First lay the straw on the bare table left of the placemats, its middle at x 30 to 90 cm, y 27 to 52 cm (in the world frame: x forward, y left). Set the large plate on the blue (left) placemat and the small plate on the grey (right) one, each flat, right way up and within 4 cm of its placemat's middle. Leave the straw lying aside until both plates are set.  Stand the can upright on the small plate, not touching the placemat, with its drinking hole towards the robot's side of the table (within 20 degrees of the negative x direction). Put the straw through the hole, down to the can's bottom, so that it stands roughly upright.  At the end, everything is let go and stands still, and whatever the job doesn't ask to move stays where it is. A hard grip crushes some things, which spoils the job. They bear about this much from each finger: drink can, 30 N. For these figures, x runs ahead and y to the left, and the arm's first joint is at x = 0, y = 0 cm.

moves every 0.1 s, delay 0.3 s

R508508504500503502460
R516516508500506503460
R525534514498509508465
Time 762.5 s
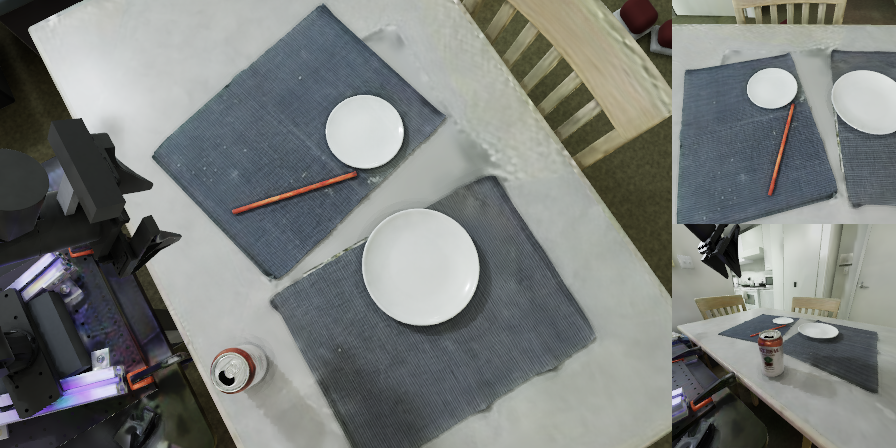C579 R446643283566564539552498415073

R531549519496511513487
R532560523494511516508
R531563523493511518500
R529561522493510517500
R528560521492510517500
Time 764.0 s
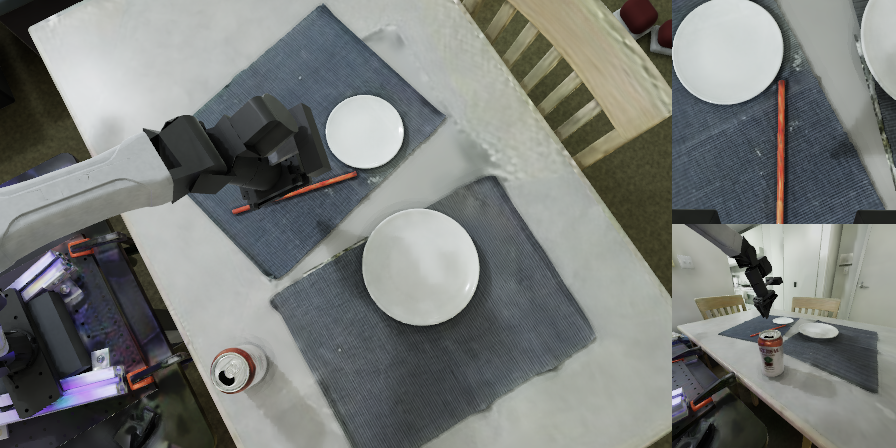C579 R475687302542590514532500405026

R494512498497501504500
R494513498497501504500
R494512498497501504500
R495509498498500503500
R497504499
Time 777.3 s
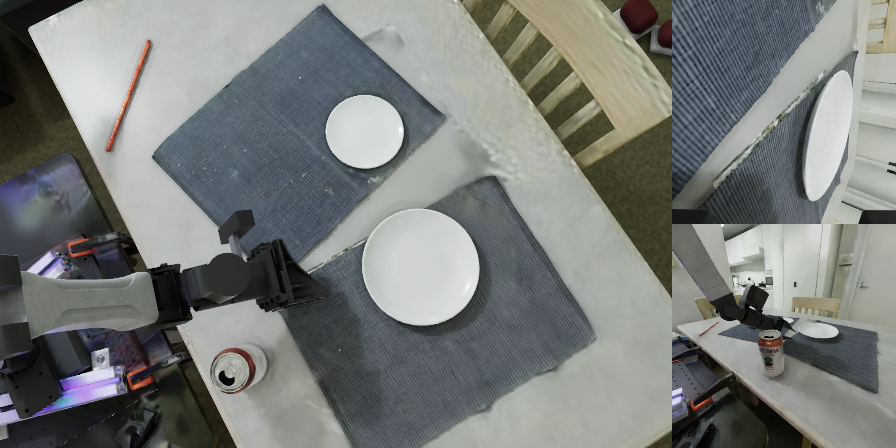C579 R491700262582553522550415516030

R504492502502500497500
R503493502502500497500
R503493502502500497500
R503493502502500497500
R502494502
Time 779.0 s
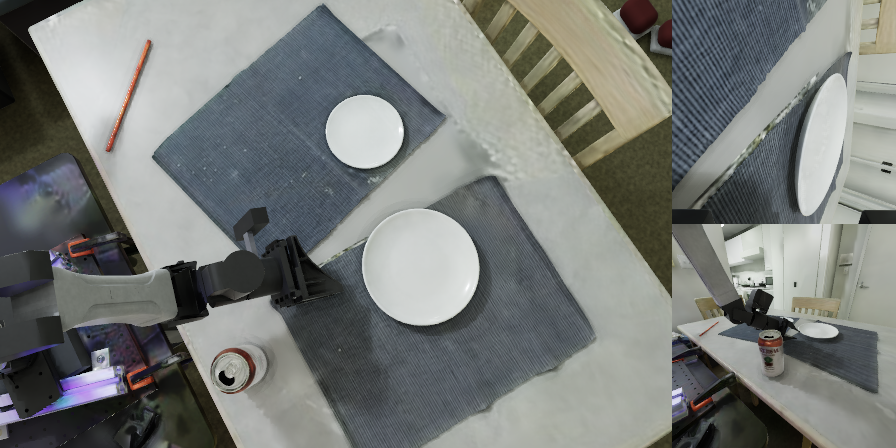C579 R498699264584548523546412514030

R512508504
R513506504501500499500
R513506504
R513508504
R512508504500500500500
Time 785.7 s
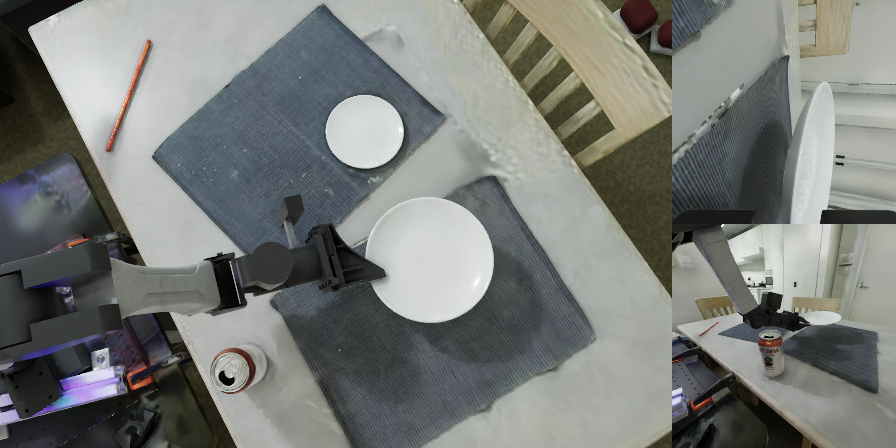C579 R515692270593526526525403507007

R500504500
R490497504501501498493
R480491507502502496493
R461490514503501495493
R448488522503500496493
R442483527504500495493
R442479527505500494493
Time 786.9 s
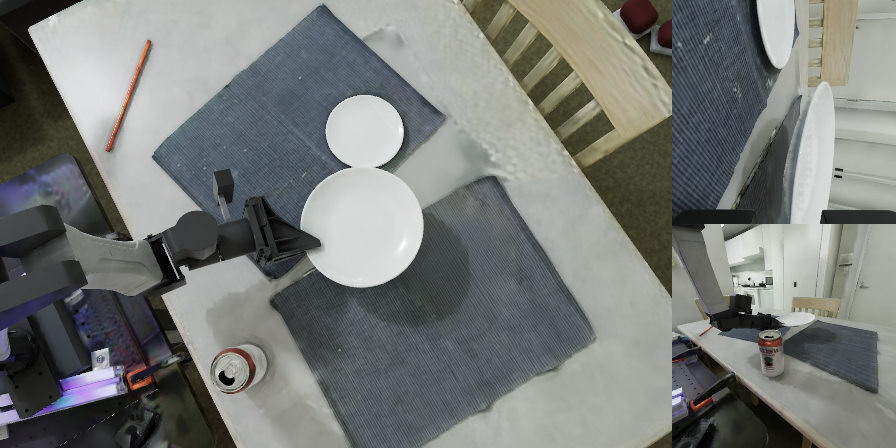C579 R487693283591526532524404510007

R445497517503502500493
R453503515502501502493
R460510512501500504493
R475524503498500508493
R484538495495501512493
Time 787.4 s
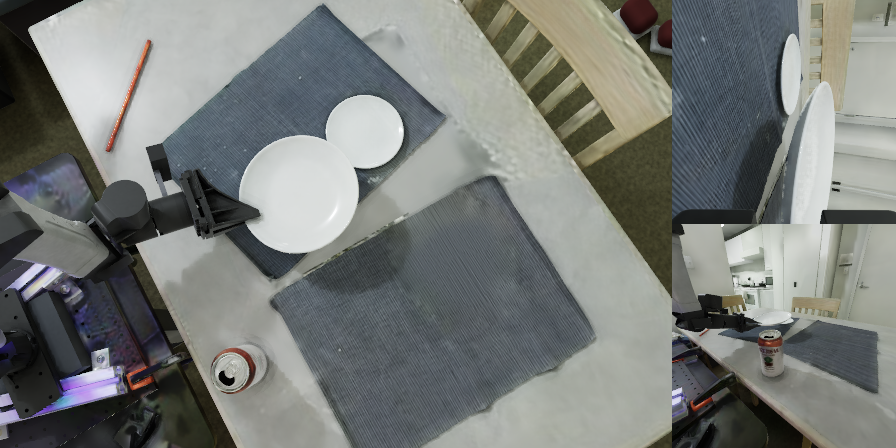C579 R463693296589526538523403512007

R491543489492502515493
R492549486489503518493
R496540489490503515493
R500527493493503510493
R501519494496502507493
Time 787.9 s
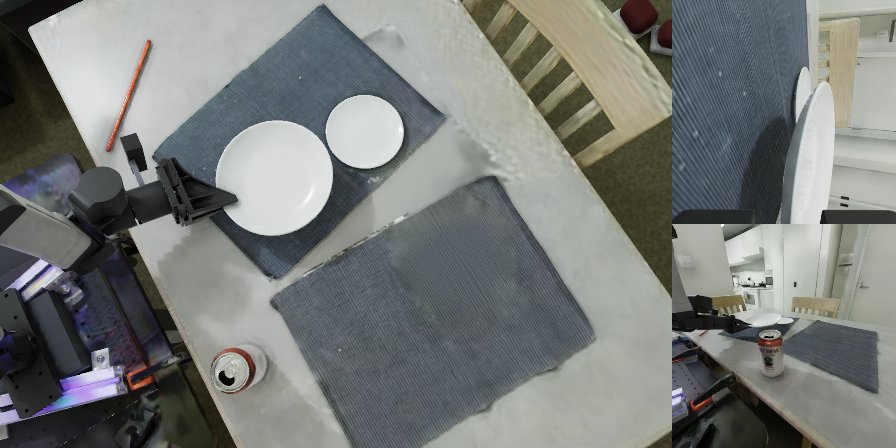C579 R454697301585531542528405513007

R500516494497502506493
R498517493496502505493
R498517492496502505493
R498516493496502505493
R498516493496502505493
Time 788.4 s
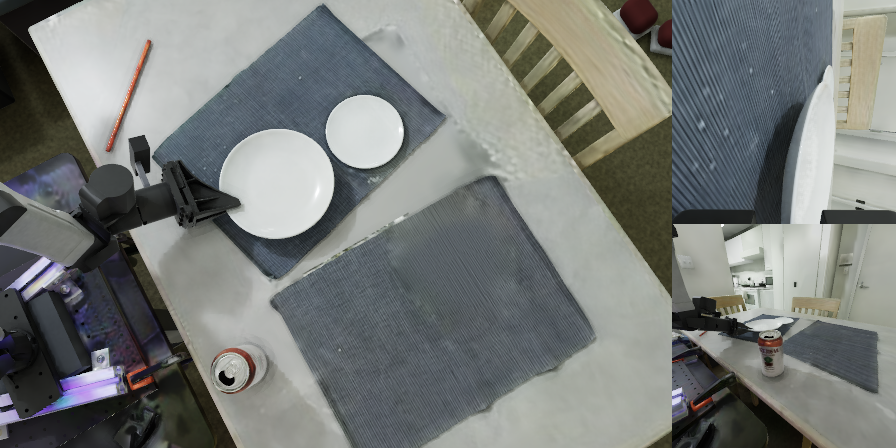C579 R454701301583538541534407516007

R498515493496502505493
R498512494497502504493
R499507495498502502493
R499505496
R499505496
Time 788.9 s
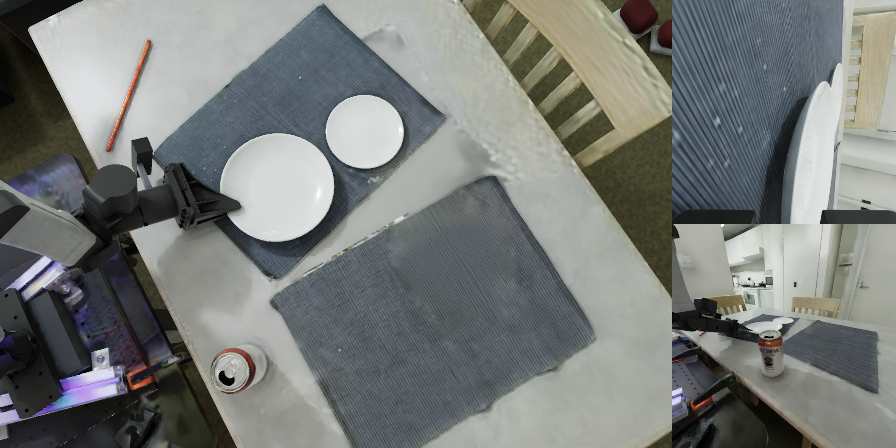C579 R454703300582541539537409517007

R498504496
R498504496
R498504496
R498504496
R498504497
R498504497
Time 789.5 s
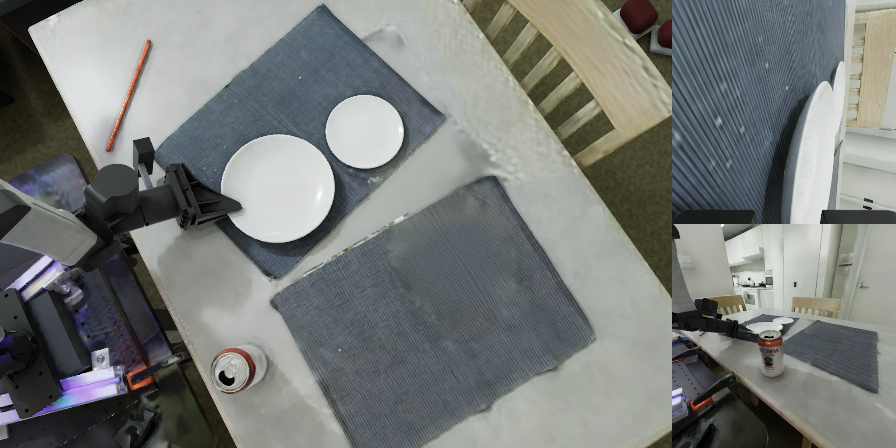C579 R454704300583541538538409517007

R498503498
R498503499
R498503499
R498503499
R498503499
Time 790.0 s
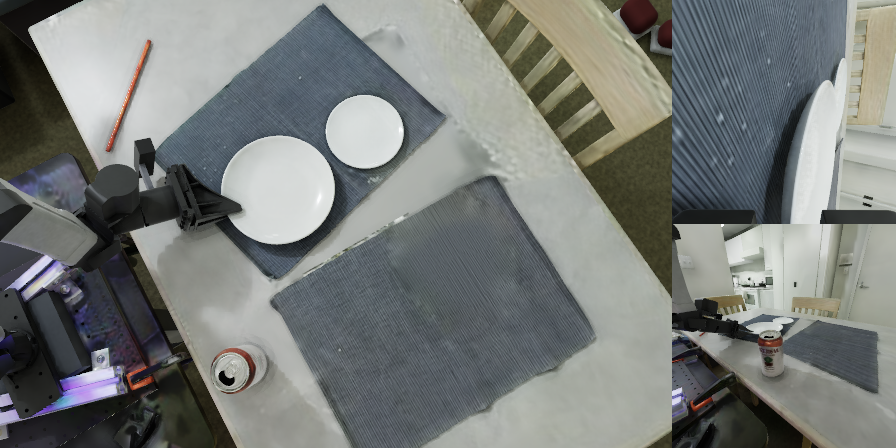C579 R454704299583541537538409517007

R498503499
R498503499
R498503499
R498502499
R499502498
R499502498
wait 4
R500500501500499500514
R500500501500499500513
R500500501500499500513
R500499502
R500499502
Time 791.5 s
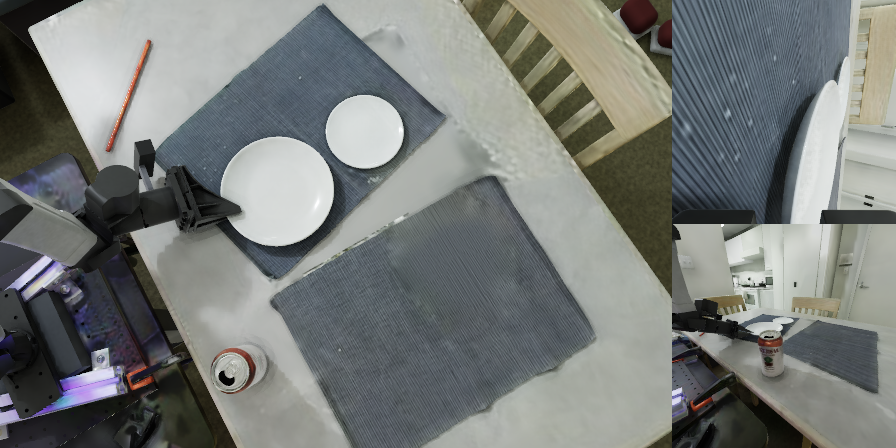C579 R454705299583542537538409518015

hold
R500499502
R494495498501500500500
R488490493501502499500
R482489489500502500500
R480486489500502499500
R480484487499503501500
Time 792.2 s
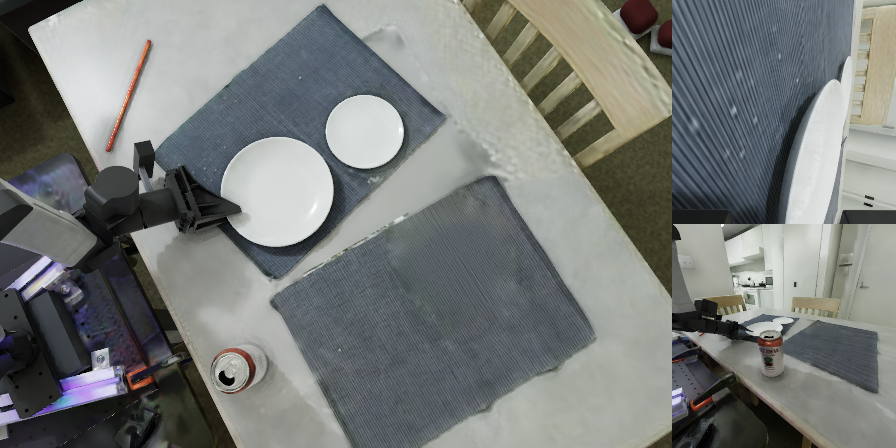C579 R453705298583543536539410519020

R479485483497504503500
R489484489497509503500
R498487496496513503500
R510495512495518503500
R520497525495522503500
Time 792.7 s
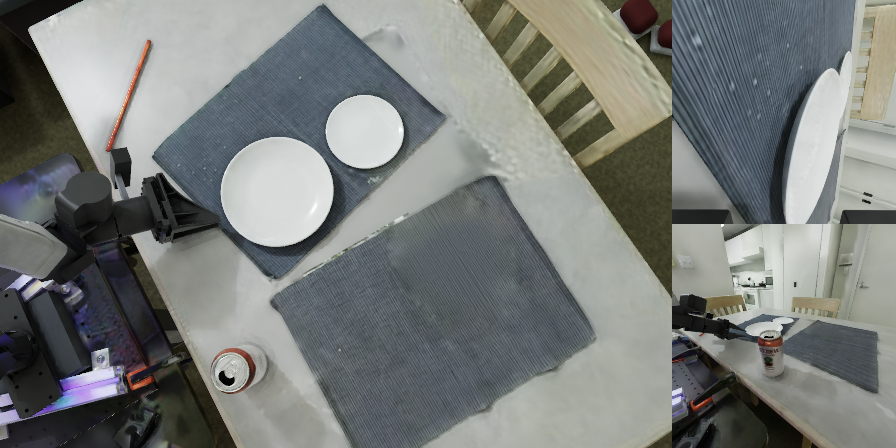C579 R446700293583544534539411521020

R526497538495524502500
R526502540493525503500
R524505540492524504500
R523505539491523504500
R524502542494520502500
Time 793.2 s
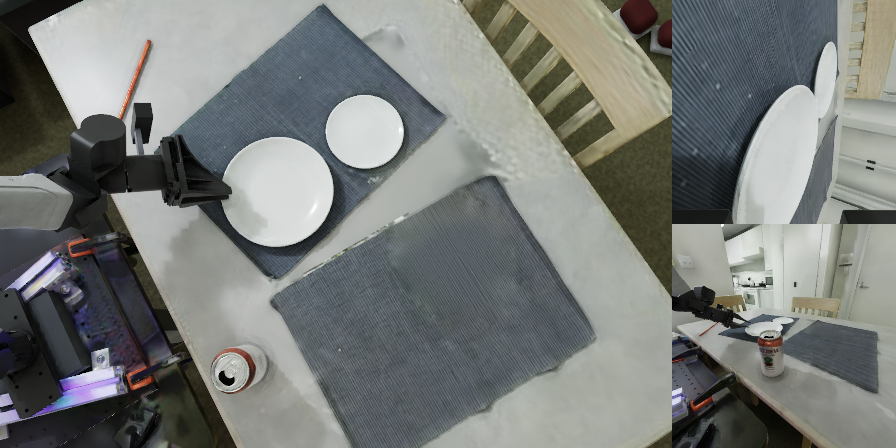C579 R454694306588545517543411514020

R525500544497518501500
R525506540501512499500
R526512536504508498500
R522521520502504499500
R521527511502501499500
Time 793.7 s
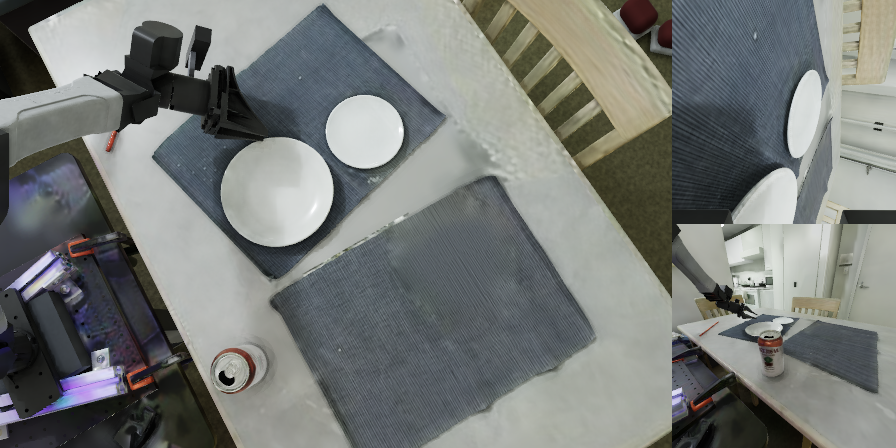C579 R469693331590544497545411503020

R517524500500501500500
R519519496500502500500
R515509499
R510502503
R505499506503500499500
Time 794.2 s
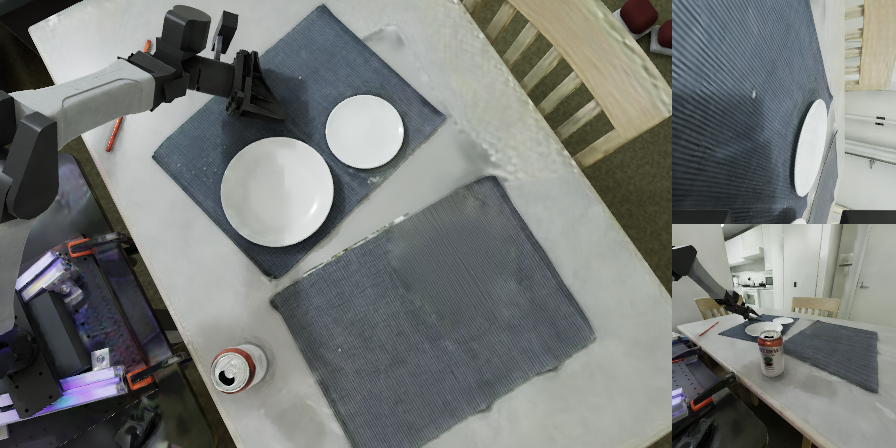C579 R476700338590543495544410500020

R504499507503499499500
R503499507
R502500506
R502501506
R501502504
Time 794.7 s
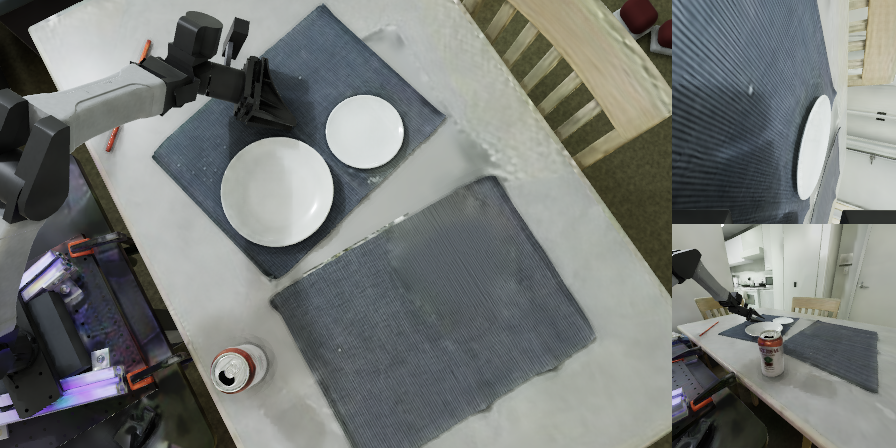C579 R478702337590543493543410499020

R501502502
R500502500
hold
hold
hold
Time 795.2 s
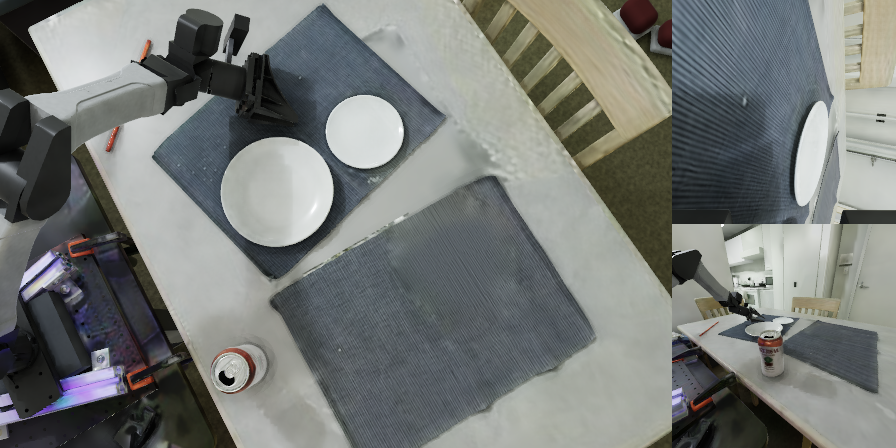C579 R479701338590543495543410498020

hold
R505502499
R510503498
R514505497
R518505495
R520504495500501501500
R520503496
R518502497
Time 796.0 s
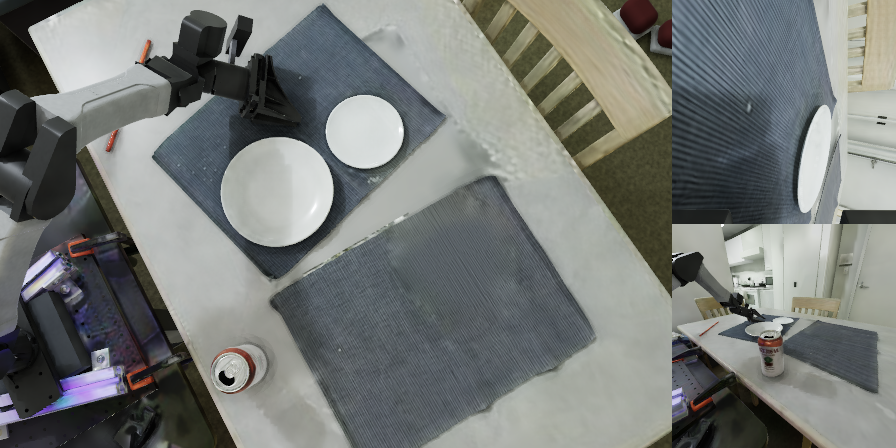C579 R481703338590543495543410498020

R516504496
R514505495
R514506495
R514504495
R514502496498500500500
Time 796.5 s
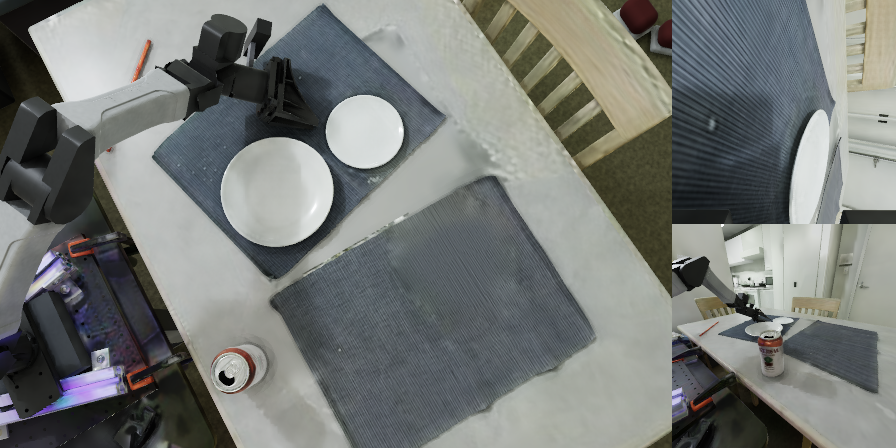C579 R489704338590543495543410496020

R512501496
R511502496
R509502497
R509502497
R509502496
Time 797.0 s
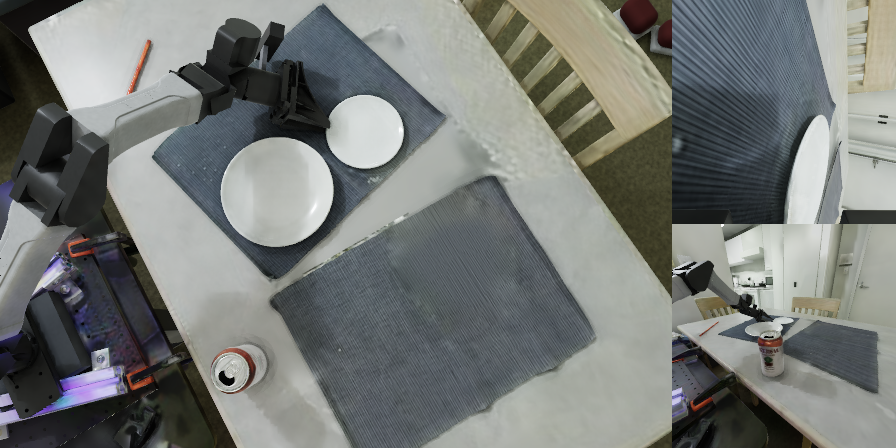C579 R494705337590543495542410497020

R508502495
R506503494
R503503494
R501503495
R500503496
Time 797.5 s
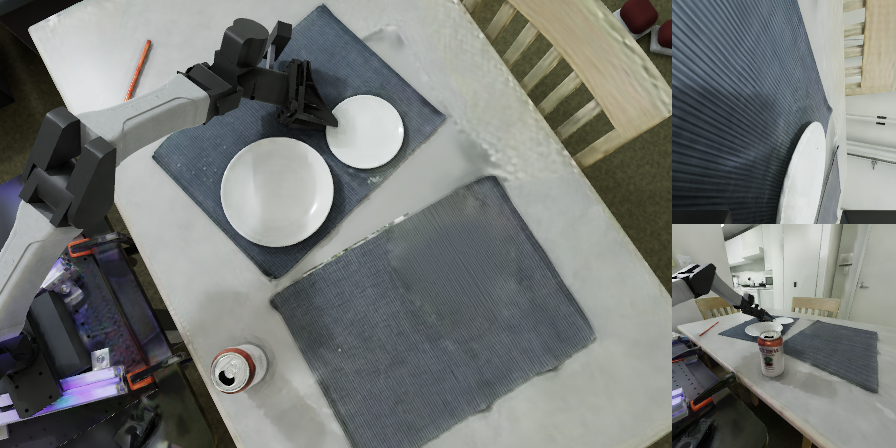C579 R497705337591542495542409497020

R500503496
R500503496
R500503497
R500502497
R500502497
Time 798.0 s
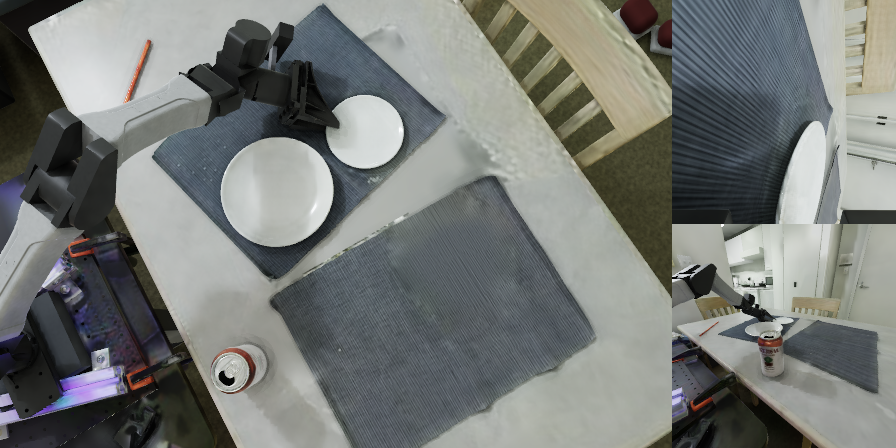C579 R497705337590542495542409497020

R500502497
R500502498
R500502498
R500502498
R500502498
R500502498
R500502498
R500502498
R500502498
R500502498499501500480
R500502498499501500480
R500500500500501499492
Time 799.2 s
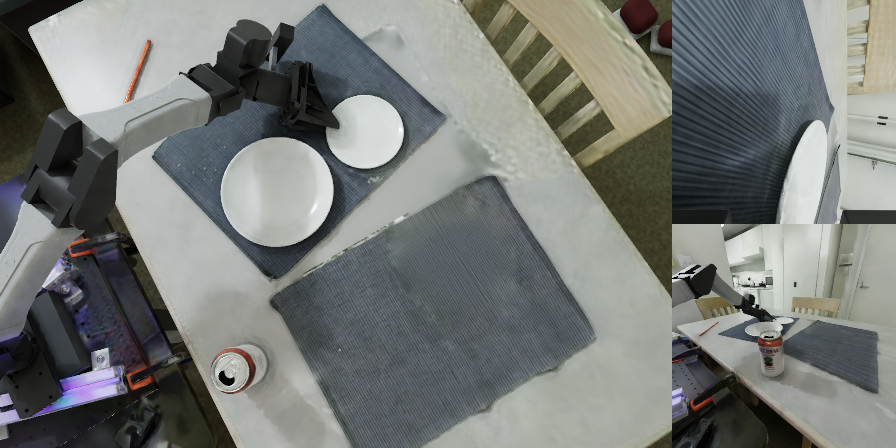C579 R497705337590543495543410498020

R499497503
R499497503
R500497502
R500493502501500495497
R499490502500500492497
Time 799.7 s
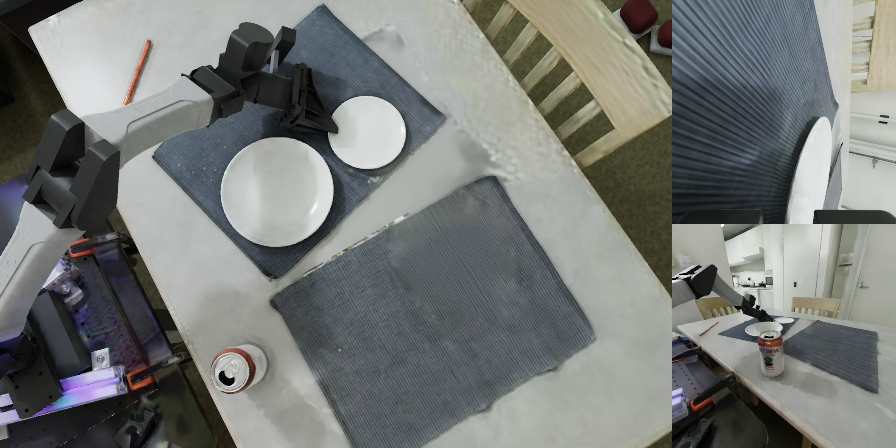C579 R498706335590543494543410499004

R499484502500500486497
R499478502499500482497
R500470501500500481497
R500463503500500481498
R499463503500500483498
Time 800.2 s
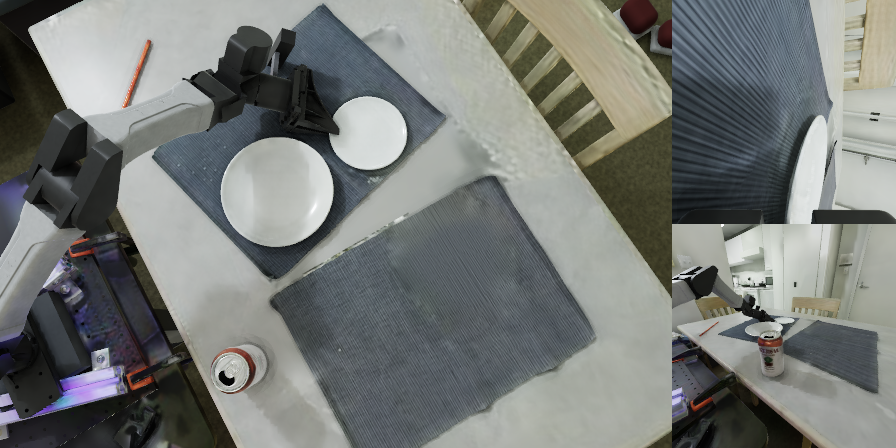C579 R498706335592538493538407499003

R499462502500501485498
R499465501501502488498
R499469502503502490498
R498473503504501492498
R498476503504501493498
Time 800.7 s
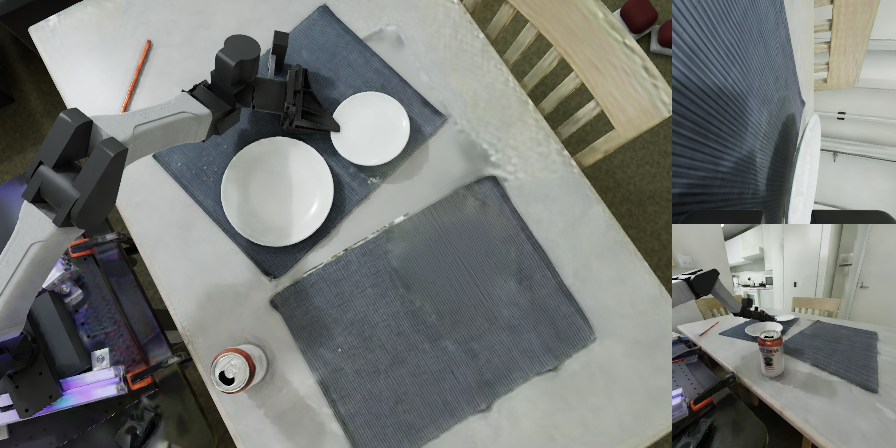C579 R499702335597524493524403503003

R497478503504501494498
R497478503504501494498
R497479503504501495498
R499480504504500495498
R500480504504500496498
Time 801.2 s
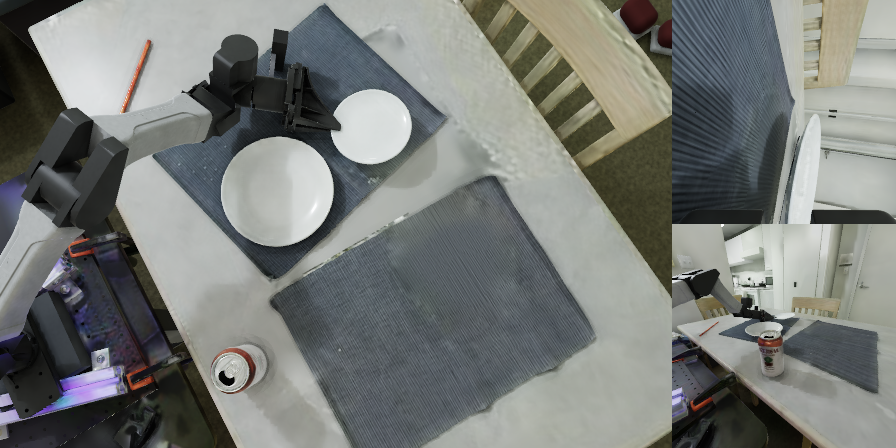C579 R499700334598520492521402504003

R502481503504500497498
R502484502503500498498
R502487501
R502493501
hold
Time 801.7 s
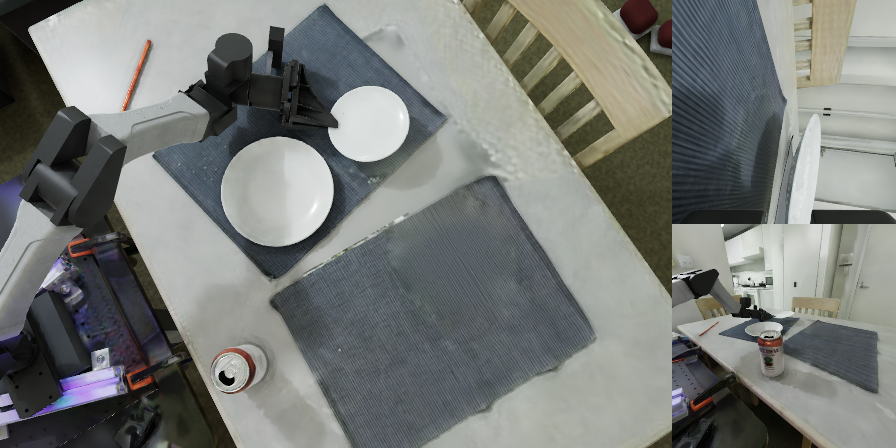C579 R498698335598517492517402502003

R500505499
R500506499
R500506499
R500506499
R500506499
R500506499
R500506500
R500505500
R500505500
R500505500
R500504500
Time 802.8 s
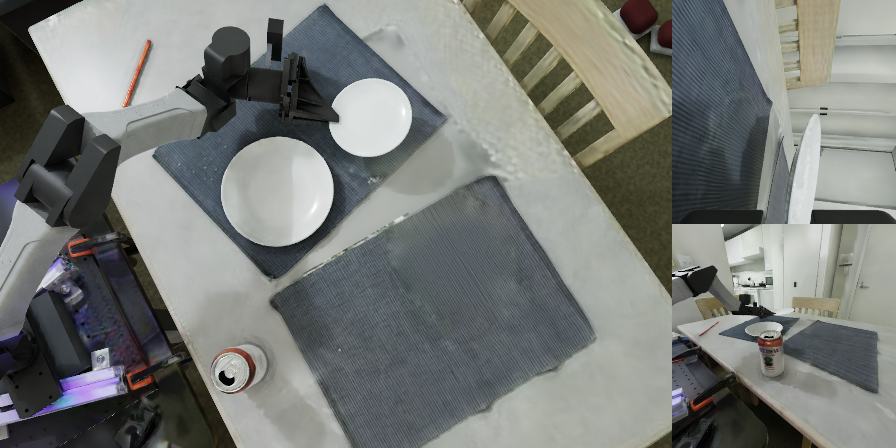C579 R498694336599515493515401500003

R500504500
R509496496
R518489492499499501498
R528479477500500500498
R537469461503502498498
R539464445504504496498
R536460437505506494498
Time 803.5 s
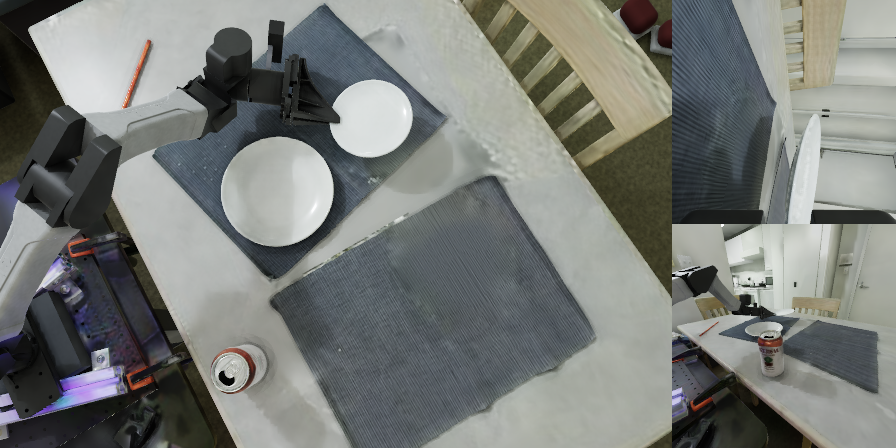C579 R499695335598517493517402502003

R530463438505505492498
R525468442505504492498
R521475444504502493498
R520478443503502494498
R520479441503503494498
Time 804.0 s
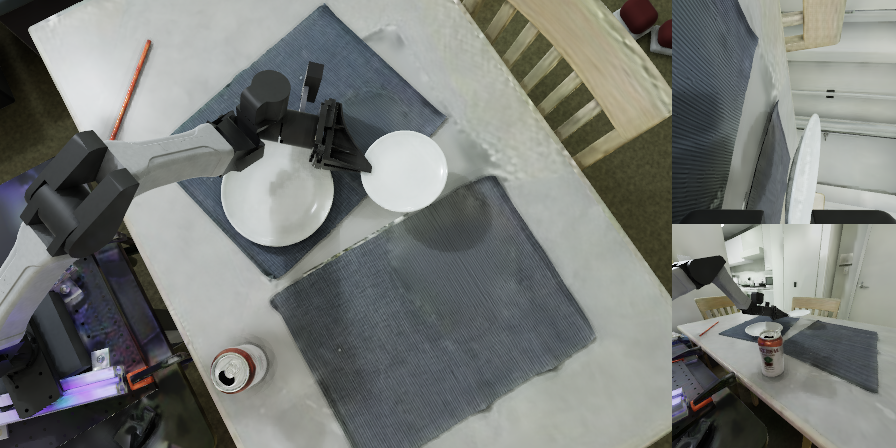C579 R512692310597519484519402500003

R521478440503503494498
R522478438503504493498
R521479439502504493498
R520486443502505495498
R518493447502505497498
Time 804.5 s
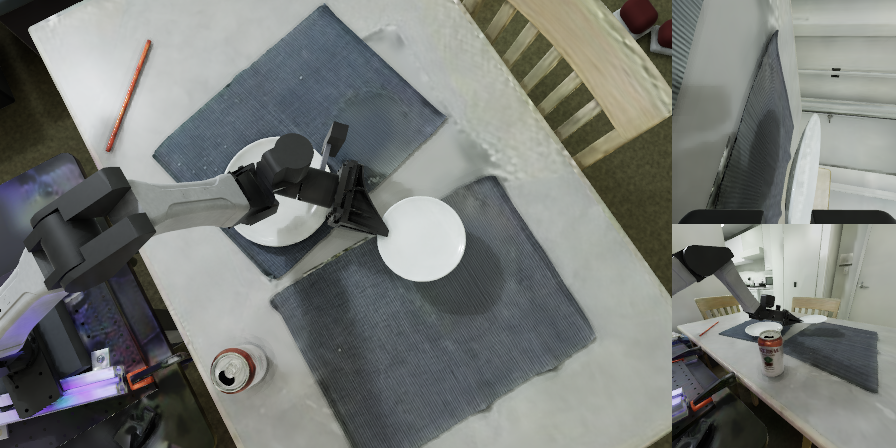C579 R519694283595520477521402499003

R512508464503504503498
R506526478504502510498
R500534493506500516498
R498537502507499520498
R500527506507499517498
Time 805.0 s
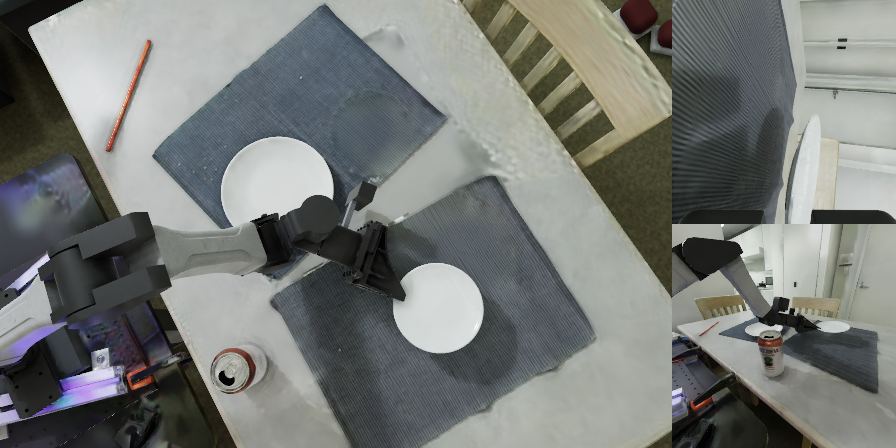C579 R524697259592523467523403496003

R503516505506499513498
R507502504505500506498
R509498504504499502498
R506499503
R505500502
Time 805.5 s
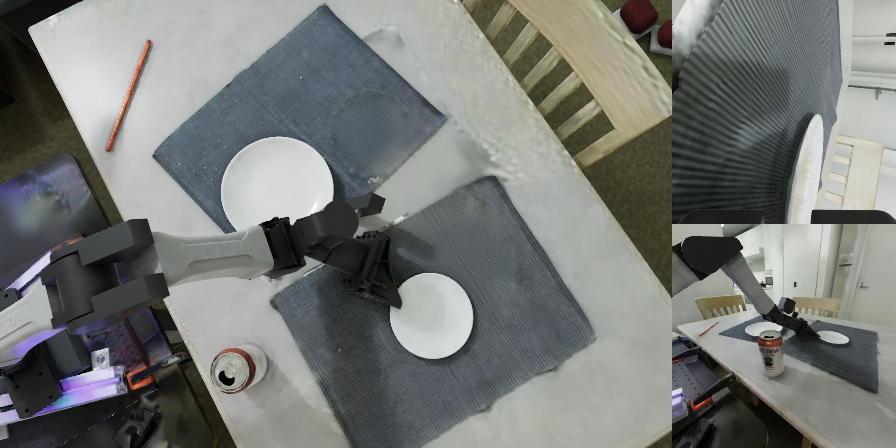C579 R524705258586541468540409489003

R504500501
R504500501
R504500501
R504500501
R503500501
R502501500
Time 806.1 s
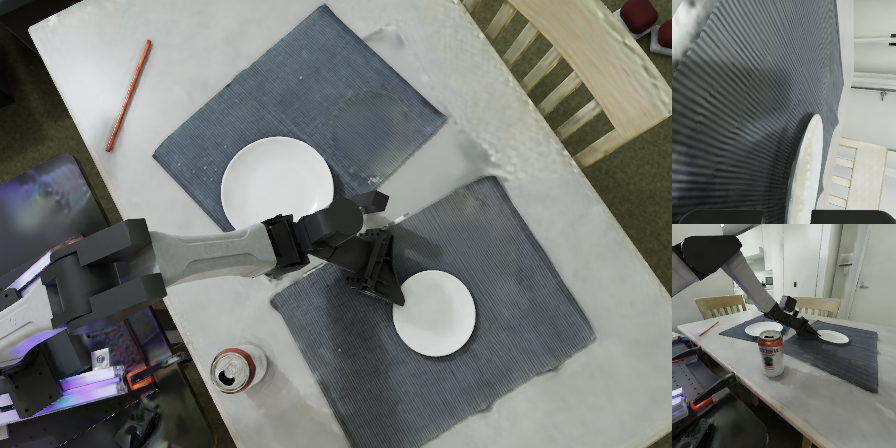C579 R525705259585542469541409488003

hold
hold
hold
hold
hold
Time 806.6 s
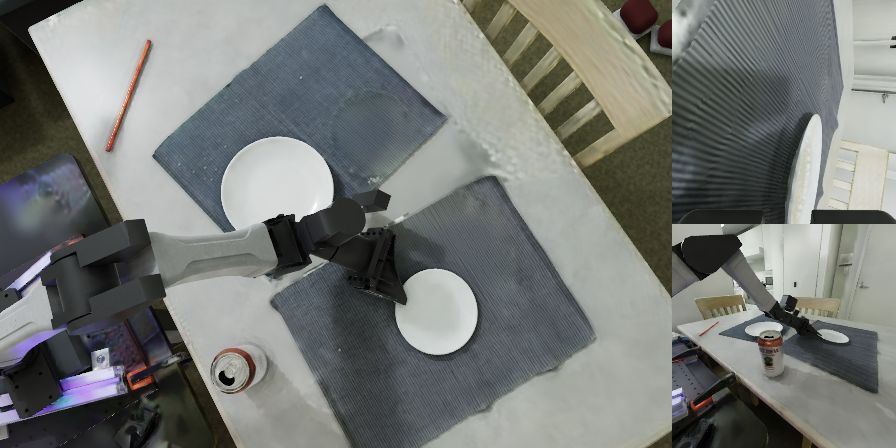C579 R526704259585543471541410487003

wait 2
R500501499499500500518
R500501499499500500518
R500501500500500500516
R500502499
R500502499
R499502499
R500502500
hold
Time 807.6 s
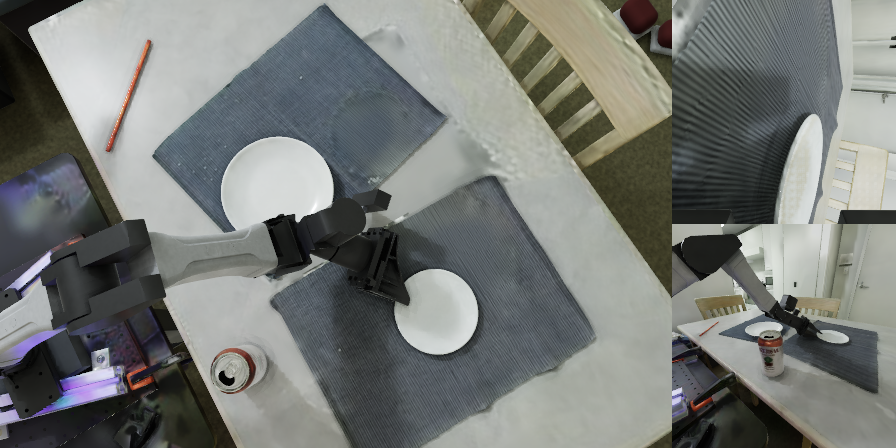C579 R526704259586543471541410487019

R493495501500501500500
R488488502500502499500
R481482504499502500500
R476476505
R478461508500500498500
R482450513501499496500
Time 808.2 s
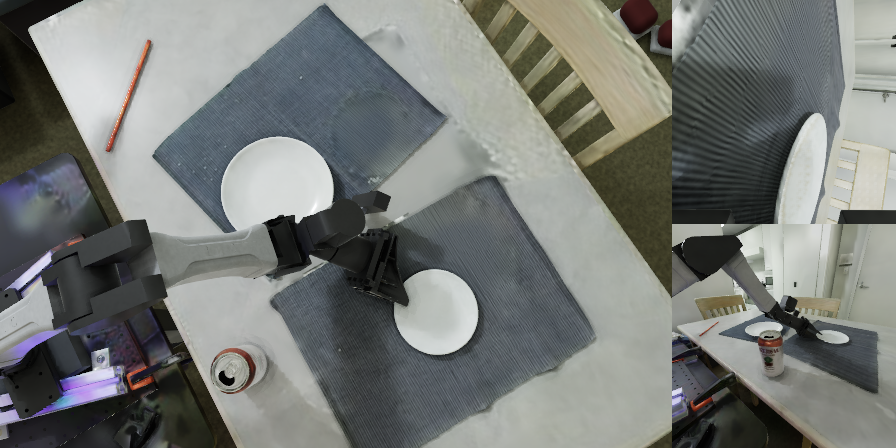C579 R525705258585543470541410487019

R476448519503495493500
R468452523504492491500
R449467527503489493500
R439478532502486494500
R431486533501484497500
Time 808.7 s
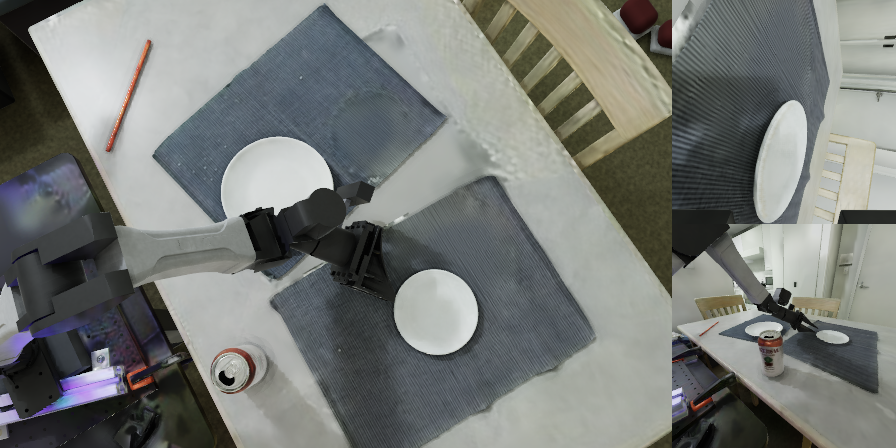C579 R518695261587541471539409487019

R429487533501483497500
R429485531502484497500
R429484529502485497500
R429486527502485497500
R427489524502487498500
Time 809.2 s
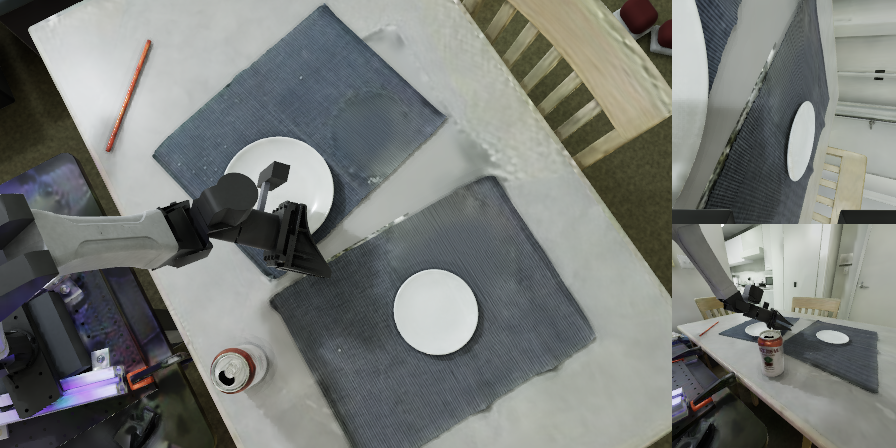C579 R491693271590540486540409494019

R426493520501488499500
R425495517501490500500
R428495515501490499500
R430496513501491499500
R439496514502491499500
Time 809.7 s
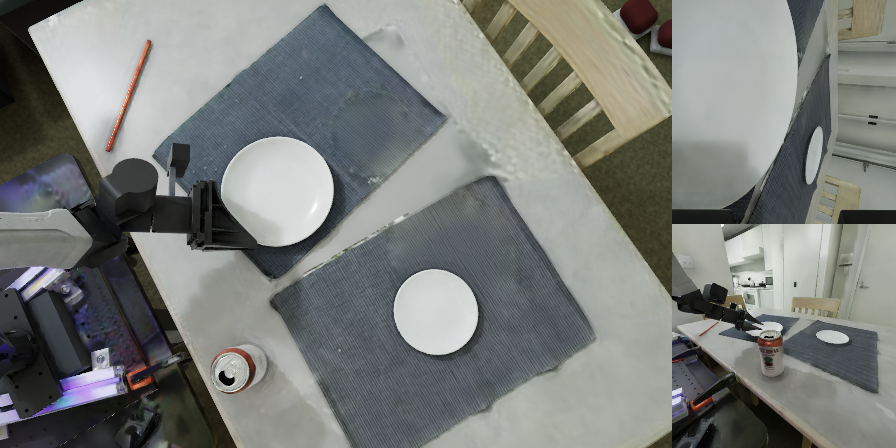C579 R461691283591541506541409504019

R446496515503491499500
R462500516505491498500
R473505516506492498500
R492516510503494498500
R504525506500496499500
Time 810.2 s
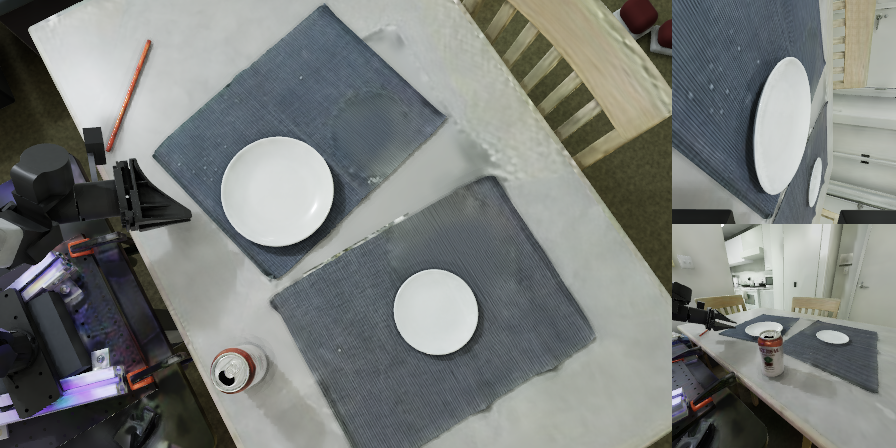C579 R436689294589539525538408508019

R509528496495499501500
R510524491493501502500
R507510496497500501500
R503502501
R499498503
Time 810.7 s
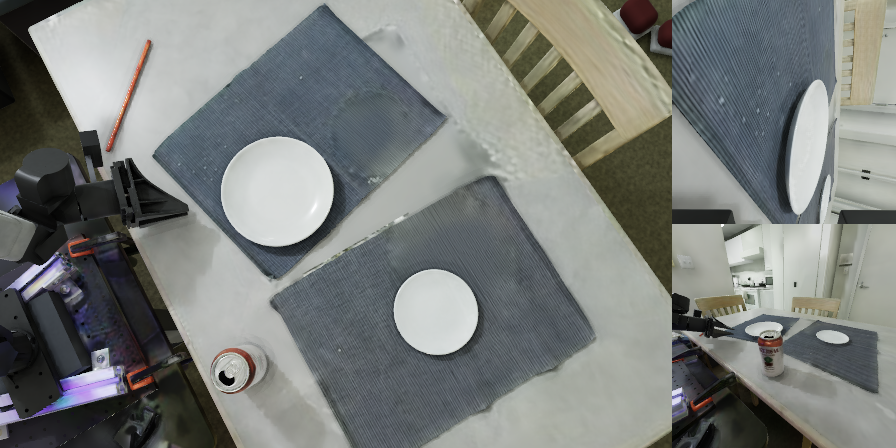C579 R434699297587539529538408511019

R498498502
R498499501
R498499501
R498500501
hold
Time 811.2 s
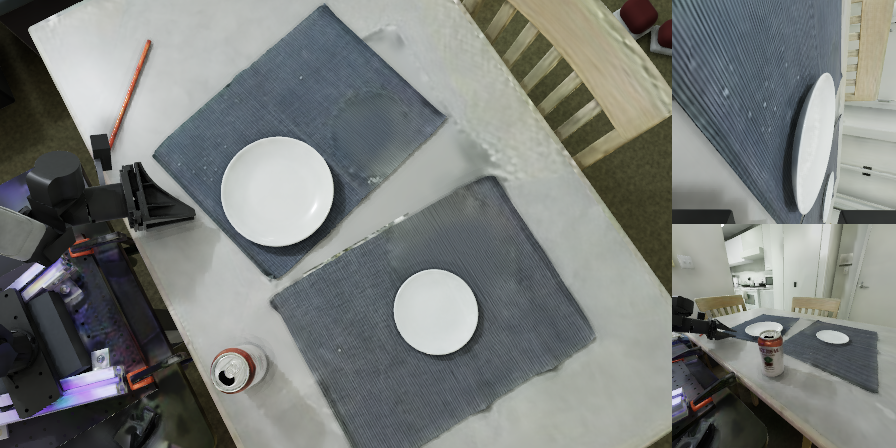C579 R436700296588540527538408512019

hold
R499499499
R499499498
R499499498
R499499498
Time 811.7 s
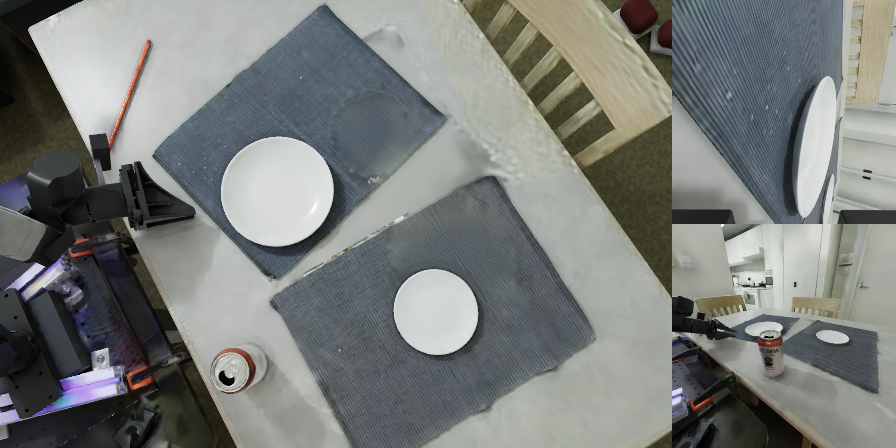C579 R436700297587540528538408513019

hold
hold
hold
hold
R504502500499500501511
R509503502499500501511
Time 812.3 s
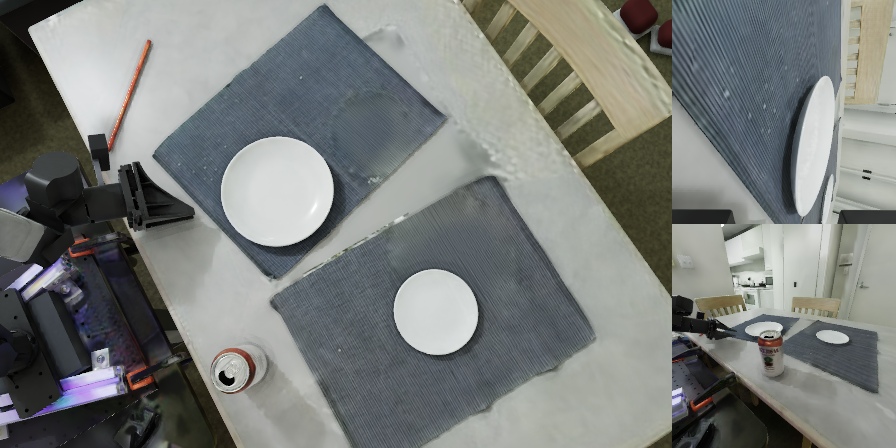C579 R436700297587540529538408512019

R513504504499500501507
R516504506
R517505509
R516508509
R516509508499499502500
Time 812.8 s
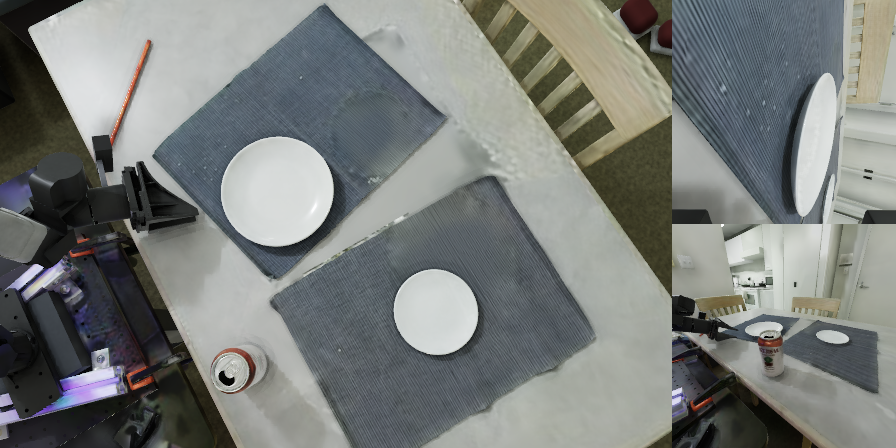C579 R438700296587541528539409513031

R516508509
R517507509
R516509508
R515510507
R515509507
